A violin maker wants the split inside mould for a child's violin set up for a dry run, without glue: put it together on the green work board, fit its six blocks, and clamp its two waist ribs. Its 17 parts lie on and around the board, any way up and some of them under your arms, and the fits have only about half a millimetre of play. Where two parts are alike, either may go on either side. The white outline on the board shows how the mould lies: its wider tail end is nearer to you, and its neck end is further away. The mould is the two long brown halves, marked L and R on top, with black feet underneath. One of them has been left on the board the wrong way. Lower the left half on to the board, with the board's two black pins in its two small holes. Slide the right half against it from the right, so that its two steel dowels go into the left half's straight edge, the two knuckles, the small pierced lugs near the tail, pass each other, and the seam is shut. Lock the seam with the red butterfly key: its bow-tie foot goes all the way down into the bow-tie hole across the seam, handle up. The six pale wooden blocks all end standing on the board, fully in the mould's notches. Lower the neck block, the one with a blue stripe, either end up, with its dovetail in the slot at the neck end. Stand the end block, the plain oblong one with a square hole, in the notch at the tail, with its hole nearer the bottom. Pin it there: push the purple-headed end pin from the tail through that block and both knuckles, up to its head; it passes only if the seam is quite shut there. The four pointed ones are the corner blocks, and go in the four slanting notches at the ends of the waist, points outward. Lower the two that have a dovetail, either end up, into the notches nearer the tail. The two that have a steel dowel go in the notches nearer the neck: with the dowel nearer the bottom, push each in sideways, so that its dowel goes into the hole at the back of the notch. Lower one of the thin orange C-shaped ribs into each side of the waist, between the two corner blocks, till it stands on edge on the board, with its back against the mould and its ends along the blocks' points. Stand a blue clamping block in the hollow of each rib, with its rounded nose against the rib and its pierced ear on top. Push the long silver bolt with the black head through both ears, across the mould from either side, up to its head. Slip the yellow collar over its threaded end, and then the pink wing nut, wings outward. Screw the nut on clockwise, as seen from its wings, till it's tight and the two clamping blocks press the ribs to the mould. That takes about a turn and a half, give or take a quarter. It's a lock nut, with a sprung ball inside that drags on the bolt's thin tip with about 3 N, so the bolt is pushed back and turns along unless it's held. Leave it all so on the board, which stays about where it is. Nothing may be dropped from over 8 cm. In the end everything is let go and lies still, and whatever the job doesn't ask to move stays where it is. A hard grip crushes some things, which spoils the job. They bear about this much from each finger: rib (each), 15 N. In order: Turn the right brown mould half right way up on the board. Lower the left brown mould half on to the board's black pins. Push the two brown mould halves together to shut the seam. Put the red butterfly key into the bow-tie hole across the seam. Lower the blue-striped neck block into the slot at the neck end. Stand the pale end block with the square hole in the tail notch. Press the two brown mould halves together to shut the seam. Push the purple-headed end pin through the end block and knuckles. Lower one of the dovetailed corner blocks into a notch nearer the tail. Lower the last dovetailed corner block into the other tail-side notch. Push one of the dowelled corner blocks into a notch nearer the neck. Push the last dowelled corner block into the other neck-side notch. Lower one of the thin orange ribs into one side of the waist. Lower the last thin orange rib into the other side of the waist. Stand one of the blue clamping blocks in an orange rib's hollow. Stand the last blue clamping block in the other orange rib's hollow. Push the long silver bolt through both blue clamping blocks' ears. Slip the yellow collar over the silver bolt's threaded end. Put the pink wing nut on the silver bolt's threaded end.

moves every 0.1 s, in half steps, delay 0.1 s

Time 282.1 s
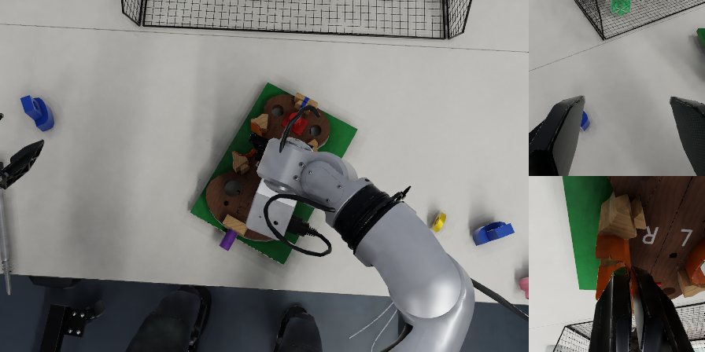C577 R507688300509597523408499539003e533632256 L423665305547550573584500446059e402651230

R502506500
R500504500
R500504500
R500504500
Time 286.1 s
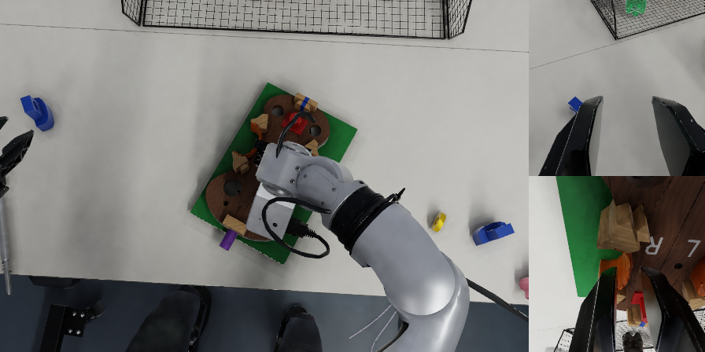C577 R507690300510597524408499539017e534633256 L421667307537549579590501457033e403655230

R514464482503522520540 L491538514498458499500
R518474481504528526540 L489540513498458499500
R525482482503534530530 L489538513498458500500
R525488482503534532511 L491538512496458501500
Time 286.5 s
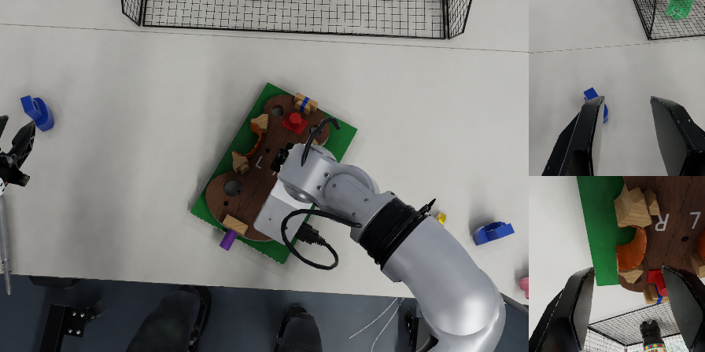C577 R512684297502597525416488553057e542630251 L418673311512548587599499486032e408664233

R525490484503534532500 L491538514496458501500
R525490484503536532500 L493540514496458501500
R523488482503534532500 L491540514497458503500
R525486484503536532500 L491538514499458502500
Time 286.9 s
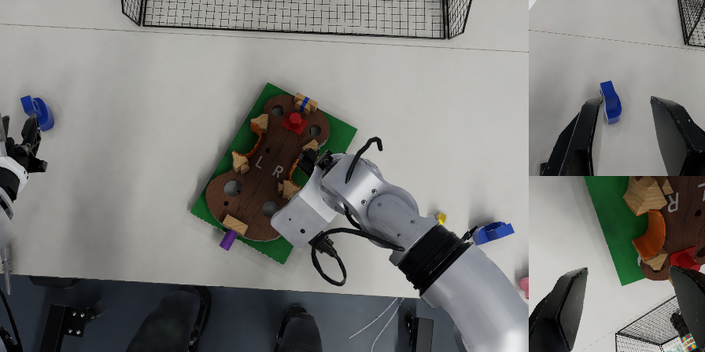C577 R518682294491596528433473570060e549630244 L417679315490549586599498513032e415672238

R525486484505534532500 L487536515499458504500
R525488486505534532500 L487534515499456504500
R525488484505534532500 L494520510499472504500
R525488486503536532500 L501510504499488502500
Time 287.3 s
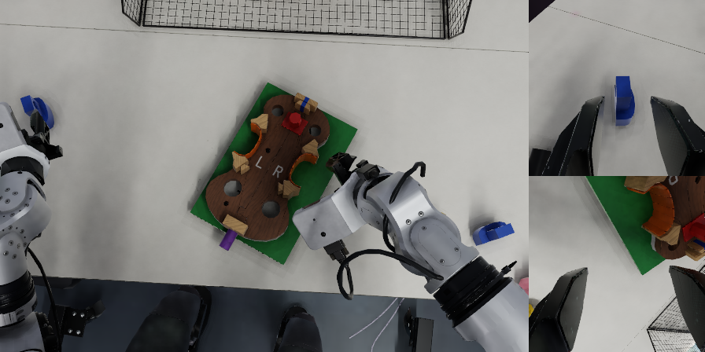C577 R524680291481592533455462581060e555630236 L414685317469550581593499537032e422676241

R527486485503536532500 L504500501
R527486485505536532500 L509500504
R527486485505534532500 L511498504
R527486485505534532500 L511498504
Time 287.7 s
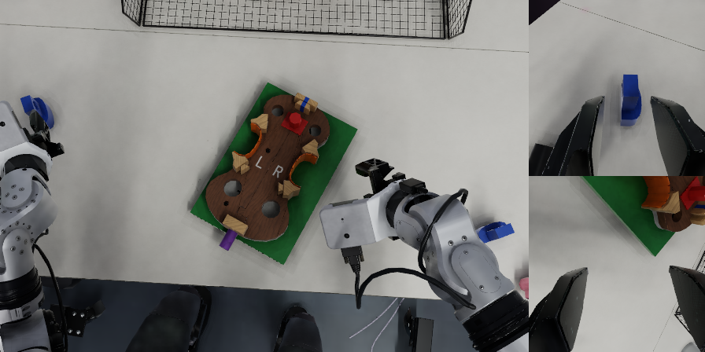C577 R530678289475588540479455587060e558629228 L413685317467550580592500539032e424677242

R527488485503534532500 L509498502
R527486485503534532500 L507498503
R527486485505534532500
R529486485505536532500
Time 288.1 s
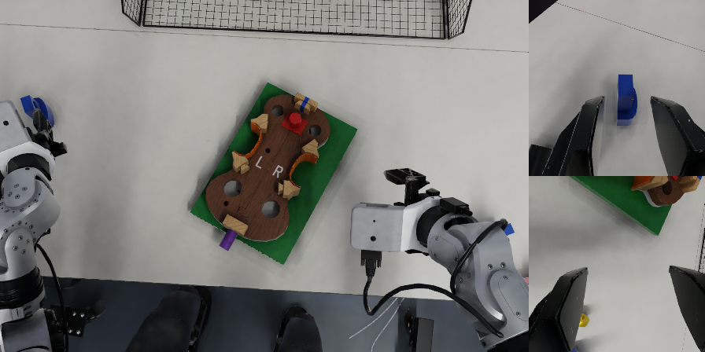C577 R537676286469582549509451587060e560628219 L415685318468550580593500537032e424677242

R529488485505536532500
R527488485503534532500
R530488487503534532500
R534488486503536532500
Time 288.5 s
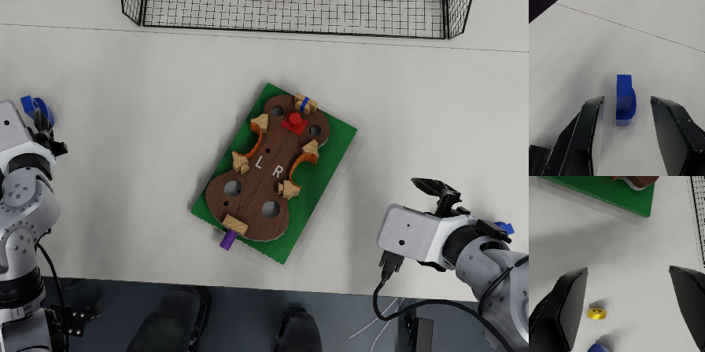C577 R542673283466574558535453581060e560625213 L415685318468550580593500537032e424677242

R537490483503538532500
R537492483503538532500
R537492483503538532500
R538492485503538532500
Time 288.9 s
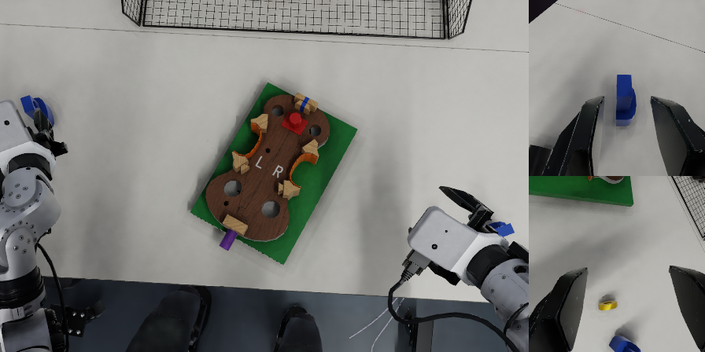C577 R548672281468567567559459570060e559623207 L415685318468550580593500537032e424677242

R539492483503538532500
R539492483503538532500
R543492482503540530500
R543492482501540531500
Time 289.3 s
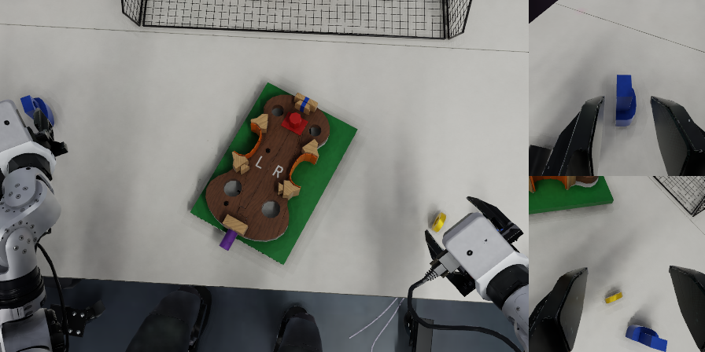C577 R554669278471560575579470554060e557621204 L415685318468550580593500537032e424677242

R543494482501540531500
R545494481501540533500
R532498486501528522500
R532498486500526518500
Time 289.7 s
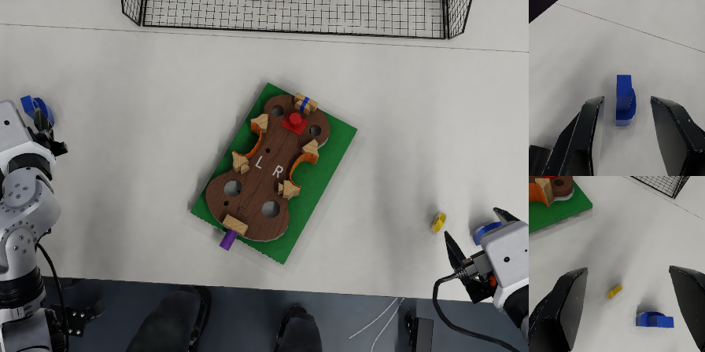C577 R560667276478554581592484536060e556619201 L415685318468550580593500537032e424677242

R529500485500524516500
R533500484500526518500
R524504486499518513500
R522502489498516511500
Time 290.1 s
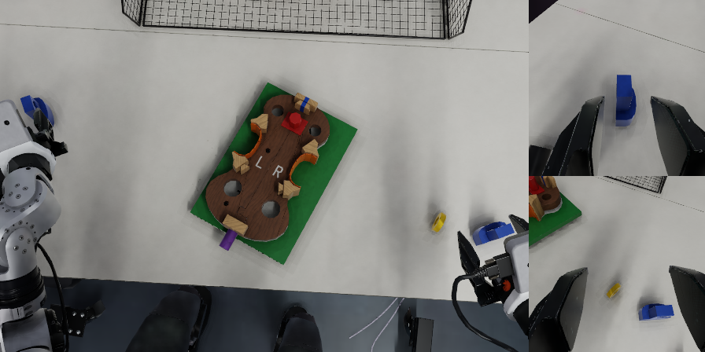C577 R563667275482551584596492526060e556619200 L415685318468550580593500537032e424677242

R522502487498516511500
R525502486499520513500
R525502486499520513500
R524504486499518513500
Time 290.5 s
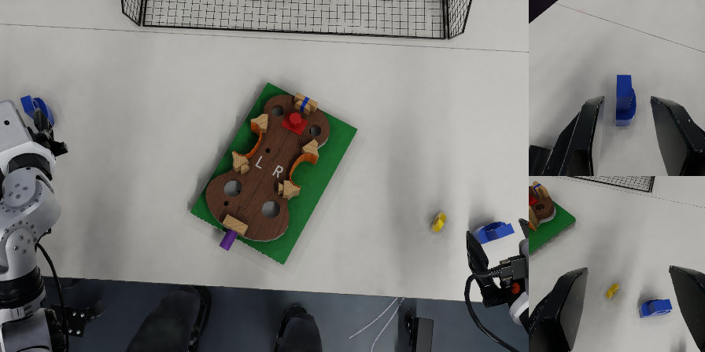C577 R565666274485549586598498519060e555618200 L415685318468550580593500537032e424677242

R518506488498514509500
R514506489497510505500
R512506491496506501500
R508506492
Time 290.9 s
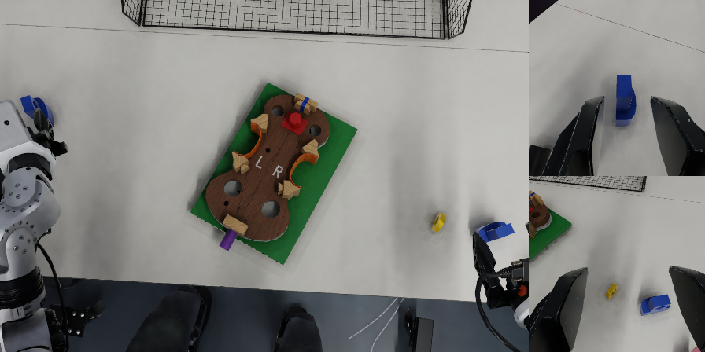C577 R567665274487549586599501514060e555618199 L415685318468550580593500537032e424677242

R508508492
R508506492
R507504494
R505502497
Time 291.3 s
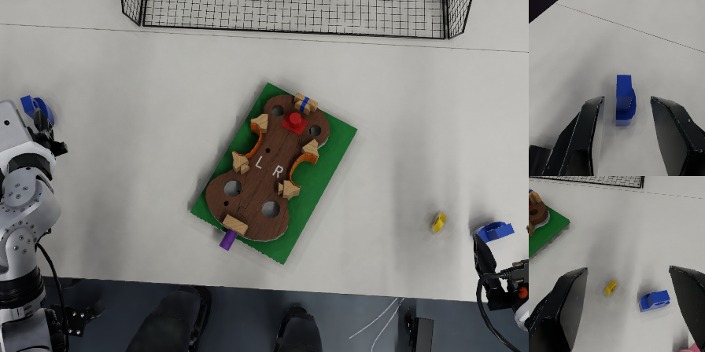C577 R567666273488550586599501513060e555618199 L415685318468550580593500537032e424677242

hold
hold
hold
hold
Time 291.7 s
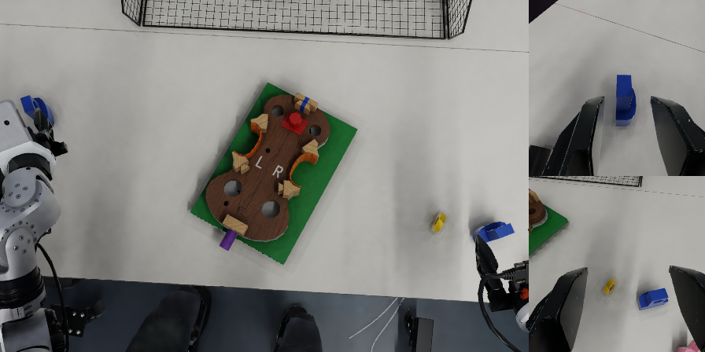C577 R568666273488550586599501513060e555618199 L415685318468550580593500537032e424677242

hold
L496512509
L492522518500502502500
L489530525
L487526524
L488522517
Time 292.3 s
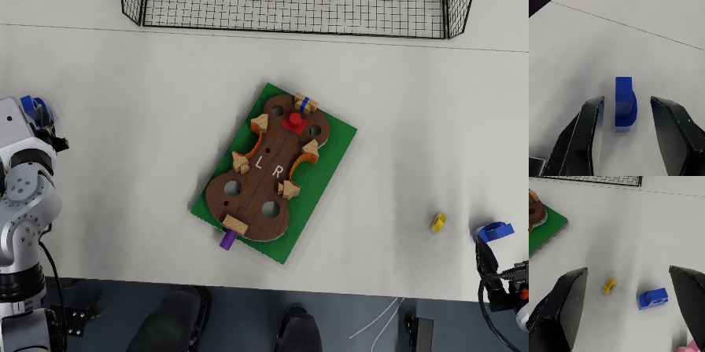C577 R568666273488550586599501513060e555618199 L414688320468550581593500537032e423677242

L489518515
L491514512
L493512512
L492508510
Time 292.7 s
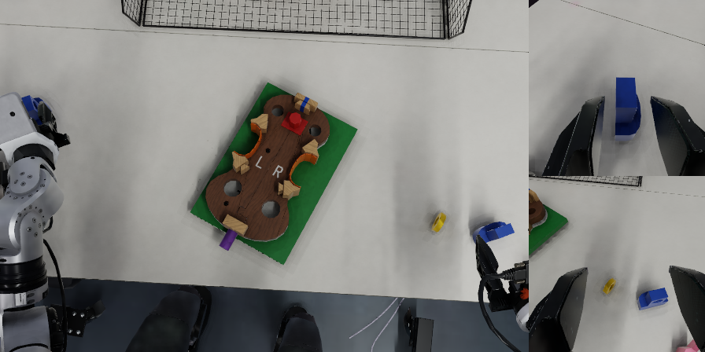C577 R568666273489550586599501513060e555618199 L413692323468550580593500537032e424676243

L492508510
L492510510
L494506508
L493502506500500500474
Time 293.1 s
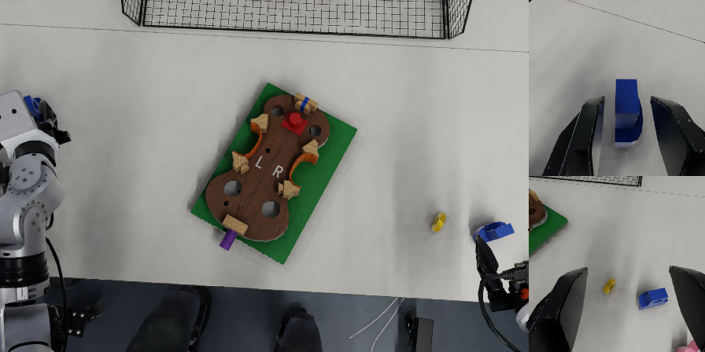C577 R568666273489550586599501513060e555618199 L412694325468550580593500537032e424676244

L495498503502500500474
L496498501502500501486
L496496501502500501493
L496498499500500502493
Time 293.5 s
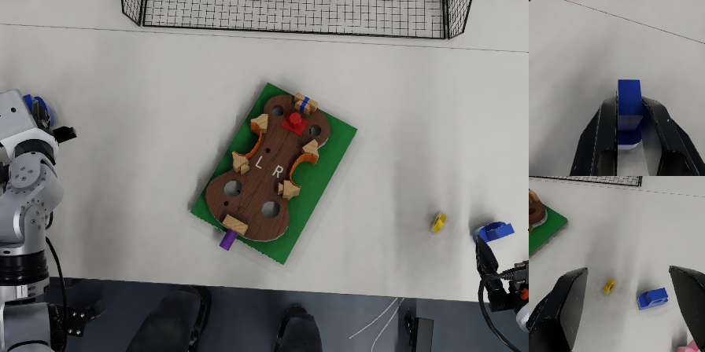C577 R568666273489550586599501513060e555618199 L412694325468550581593500537014e424676244

L498498500500500500493
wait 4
L500484500
L501470498
L522456497500504498490
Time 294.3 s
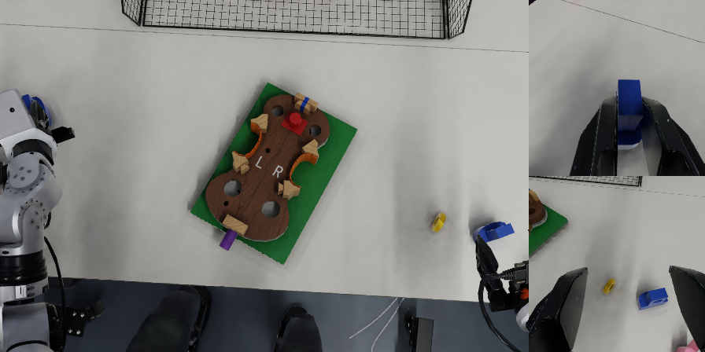C577 R568666273489550586599501513060e555618199 L411692325468550581593501537014e423675245

L540454495501510498490
L564464491500520498490
L579476488500526498490
L577484488499526496490
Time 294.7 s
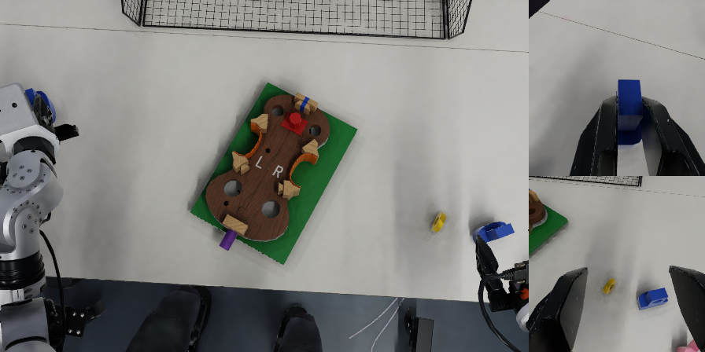C577 R568666273489550586599501513060e555618199 L417686324473549583595501531014e423675246

L584490489499528496490
L587490486498528499490
L589492485498528499490
L591490485498528499490
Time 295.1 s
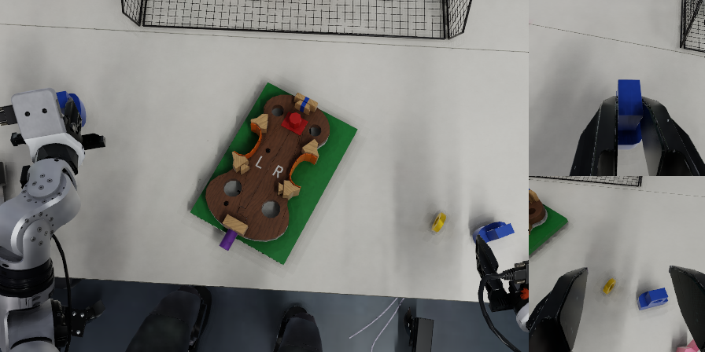C577 R568666273489550586599501513060e555618199 L432683321487550586599500514014e426676246

L591490485498530499490
L589492485498530499490
L589492485498528499490
L592492483497530497490
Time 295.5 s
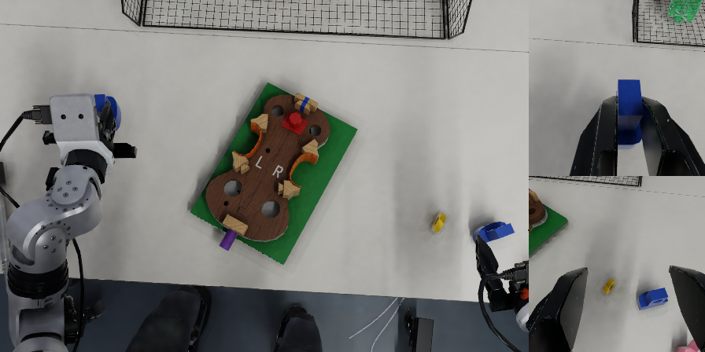C577 R568666273489550586599501513060e555618199 L444681319499550587600501501014e429677248

L591492483497528497490
L588494482498530499490
L592492483498530499490
L590492481498530499490
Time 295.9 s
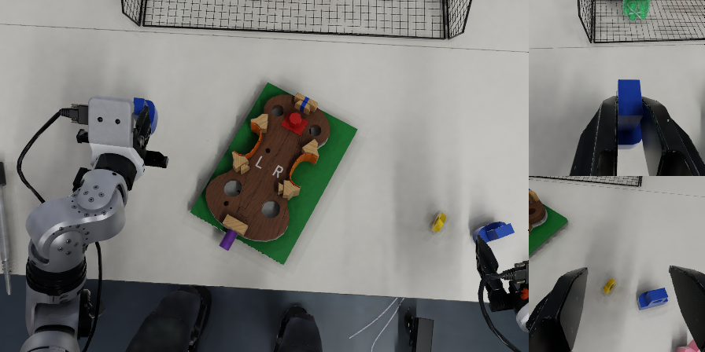C577 R568666273489550586599501513060e555618199 L458678317513550586599500486014e433677251

L592492481498530499490e513490522
L592494481496530499490e507486523
L592494481496530499490
L588496480495528497490
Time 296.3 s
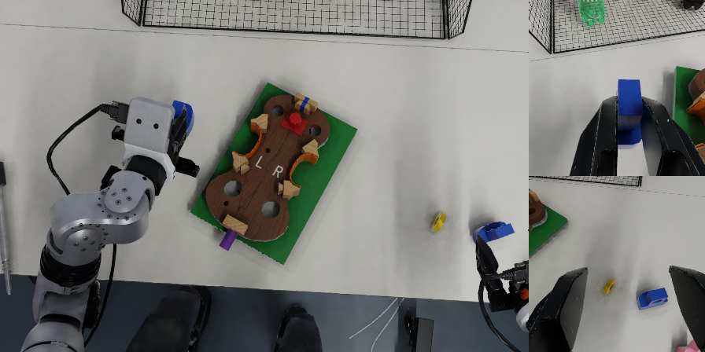C577 R568666273489550586599501513060e555618199 L471676315525550583595501470014e436675254

L574498483495524497490
L564500485496522499490
L554500485496518499490e504488516
L542500488498516499490e497488513
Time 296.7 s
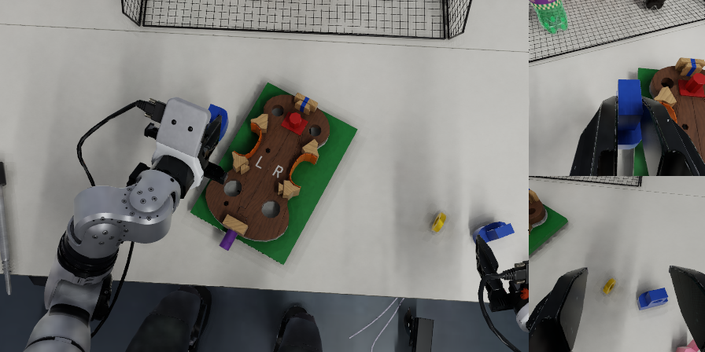C577 R568666273489550586599501513060e555618199 L482675313536550579591500459014e439674257

L537504489497512497490
L533508490497510497490
L529506493498508499490
L526506496500506498490
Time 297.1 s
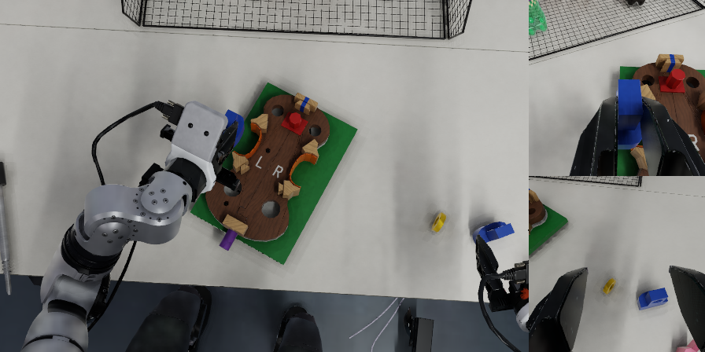C577 R568666273489550586599501513060e555618199 L487676311541551576588499453014e439673258

L526506496500506498490
L524506497
L520506497
L514502499
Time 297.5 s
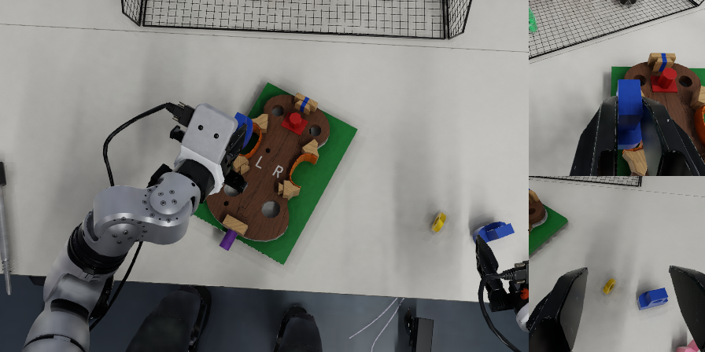C577 R568666273489550586599501513060e555618199 L490677310542551575587499451014e439673259

L510498500
L510496498
L508498498
L510498498
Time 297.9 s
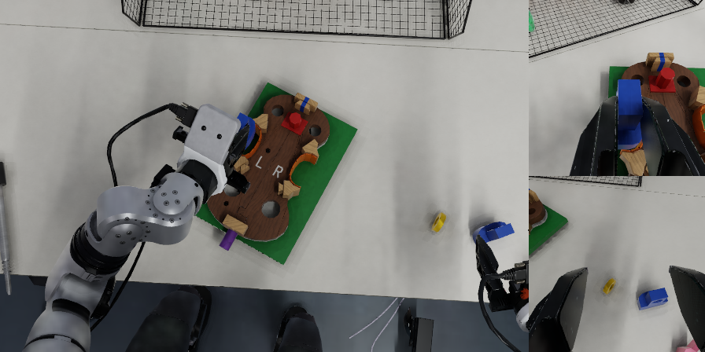C577 R568666273489550586599501513060e555618199 L490677310543551575587499451014e440673259

L506498499
hold
hold
hold
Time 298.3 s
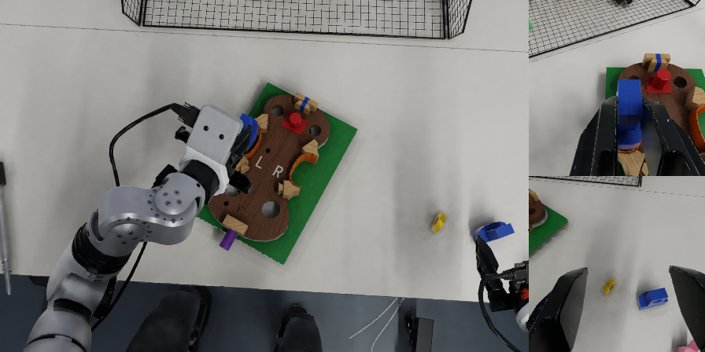C577 R568666273489550586599501513060e555618199 L491677310543551574587499450014e441673259

L502502500494502501490
L502504501491502504490
L502508501485502508490
L500512502483500508490
L500512500487500505490
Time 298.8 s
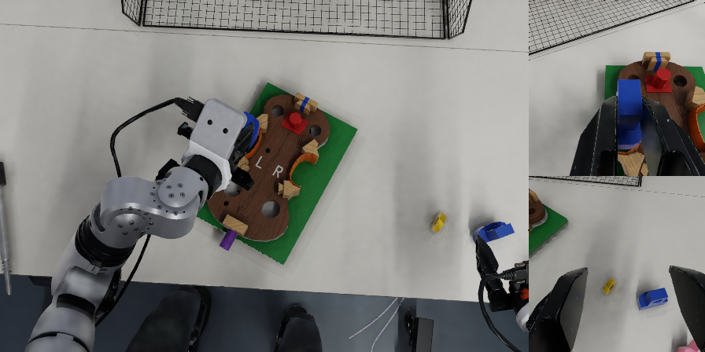C577 R568666273489550586599501513060e555618199 L492677311542557571587499450014e442671261

L498514499493500504490e489492507
L498510499e482494504
L501506498
L508502498
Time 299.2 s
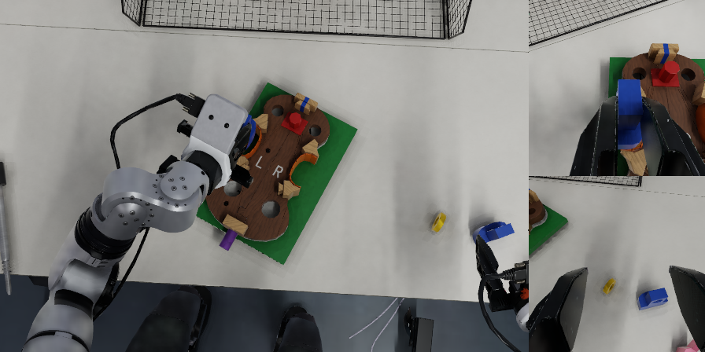C577 R568666273489550586599501513060e555618199 L491679311540559570587499451014e442670262

hold
L503500503
L501500504
L500500502502500500490
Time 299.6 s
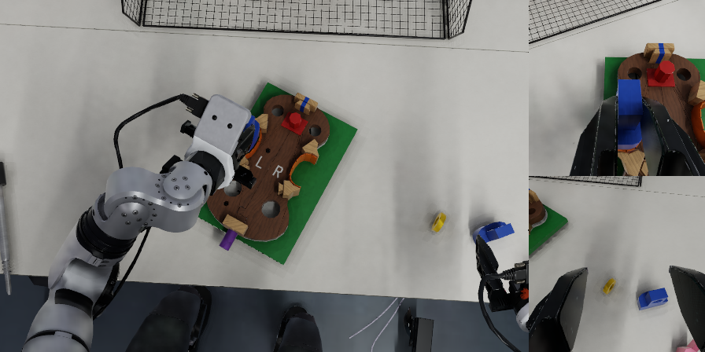C577 R568666273489550586599501513060e555618199 L492679311541560569587498450014e441670262

L497500503504500499490
L496500499509500496490
L493502497513500493490
L495500495515500492490
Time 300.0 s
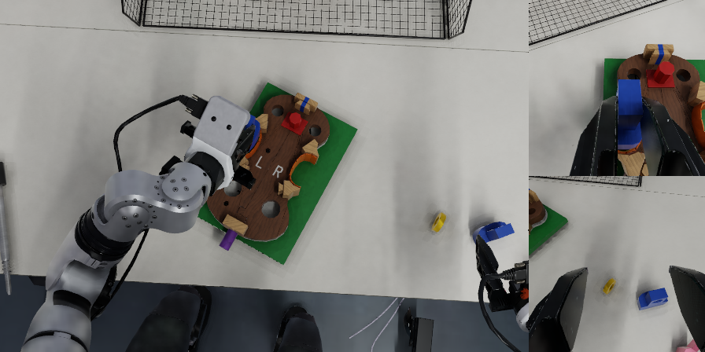C577 R568666273489550586599501513060e555618199 L492680311542557571586498450014e440671261

L497498497515500492490
L500500498509500496490
L498504499506498499490
hold
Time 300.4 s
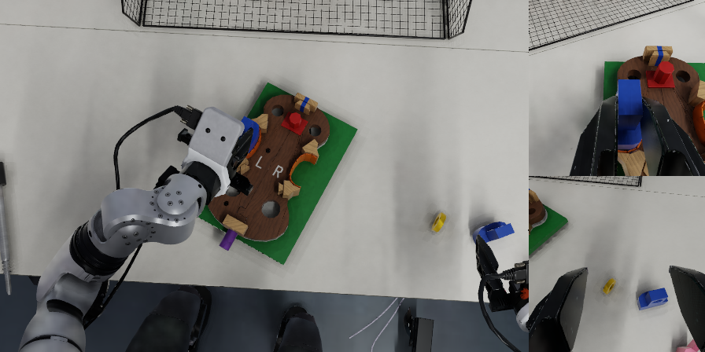C577 R568666273489550586599501513060e555618199 L492680310544551574587498450014e438673258

hold
hold
hold
L500506500
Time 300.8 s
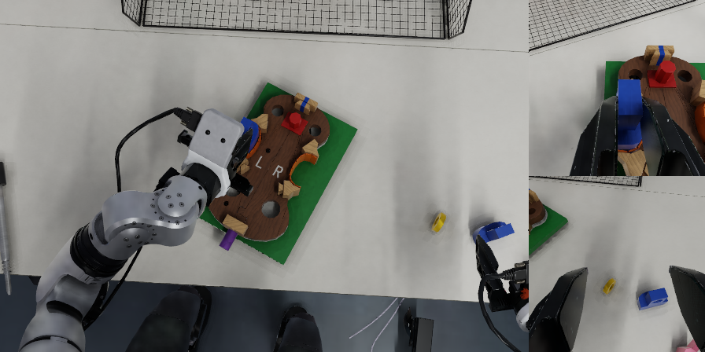C577 R568666273489550586599501513060e555618199 L491681310543551574587499450014e437673258

L502512500500502498490
L502512500
L500514500
L500516500
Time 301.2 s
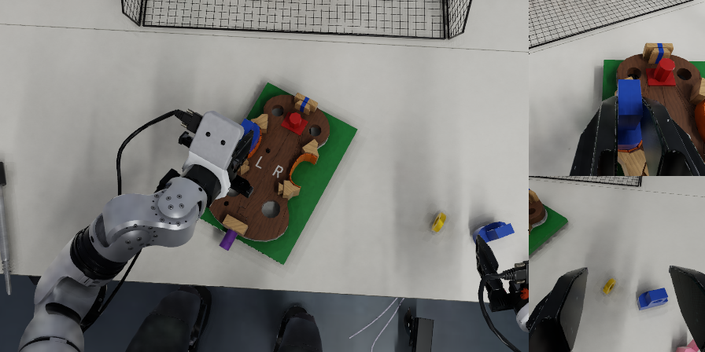C577 R568666273489550586599501513060e555618199 L492682310544550574586498450014e437674257

L498516500
L500518500
L500518500
L500516500
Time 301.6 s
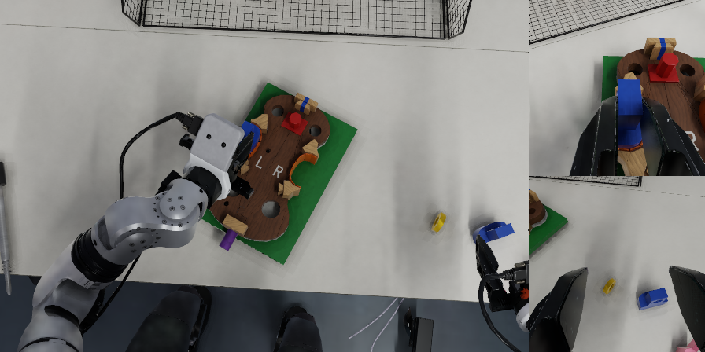C577 R568666273489550586599501513060e555618199 L492685310544550574587498450014e436674256

L500516500
L500518500
L500516500
L502514500
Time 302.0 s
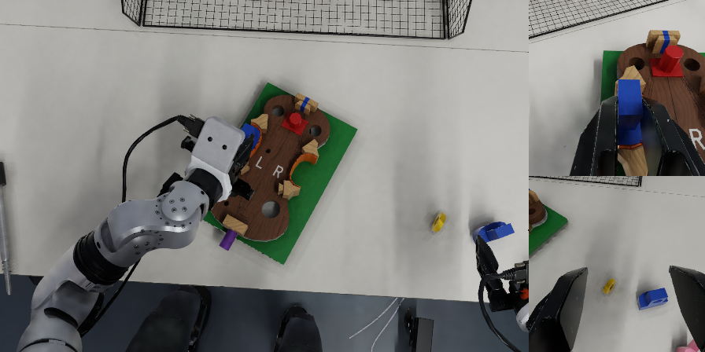C577 R568666273489550586599501513060e555618199 L492687310544550574587498450014e436675255

L501512498
L501512498
L501508498
L501506498
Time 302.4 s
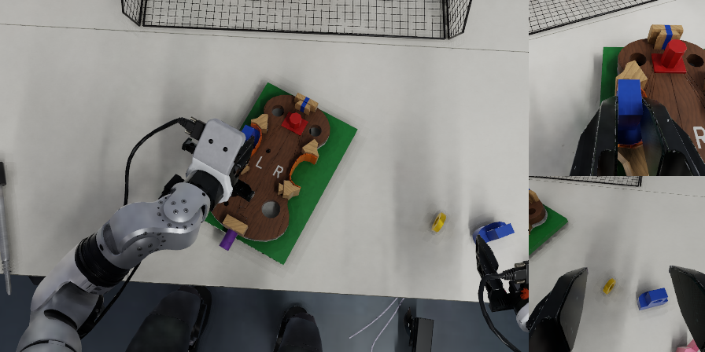C577 R568666273489550586599501513060e555618199 L492688310544550575587498450014e436675254

L501506498
L501506498
L501506498
L501506498
L500500500500500500490
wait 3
L500500500500500500523
L500500500500500500523
L498500500500500500517
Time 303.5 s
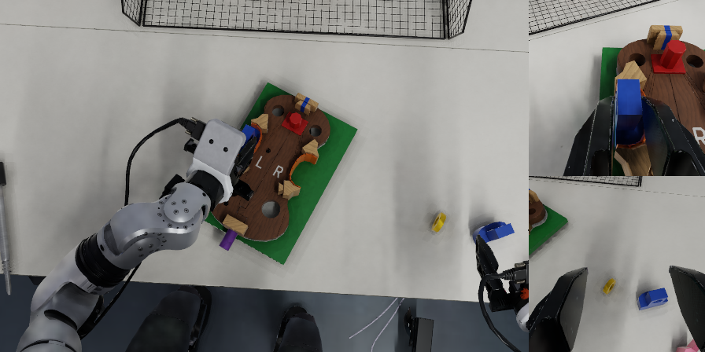C577 R568666273489550586599501513060e555618199 L492688310544550574586498450033e436675254

hold
hold
hold
hold
R514524499500492500482 L492486492
